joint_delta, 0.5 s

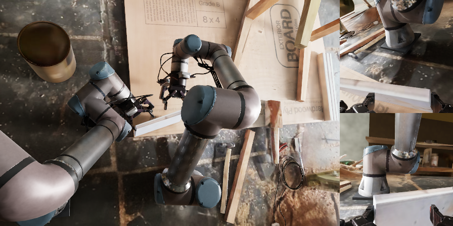R joints 83 -49 89 -48 -91 -3, 341 -219 129, -99 11 -13, 10 99 6, 88. L joints 47 -73 125 -144 -142 -72, 289 -76 139, -52 -59 -62, -56 78 -27, 88. Camera 189 101 1136, 14 -28 -95, -4 -96 28

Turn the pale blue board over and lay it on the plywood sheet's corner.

R506513500510499510500 L502508509484480489499
